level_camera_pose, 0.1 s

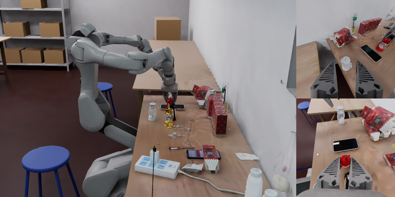R 148 708 1895, 11 89 45, 97 0 -24, 41. L 160 668 2250, 58 72 -38, -55 0 -83, 84. Camera 804, 0 34 94, 100 0 0
R537677724511589545597500476041 L540667812558572462445500417084

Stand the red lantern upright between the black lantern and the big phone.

R537677724511588546597500476068 L542670812555571456437500422079
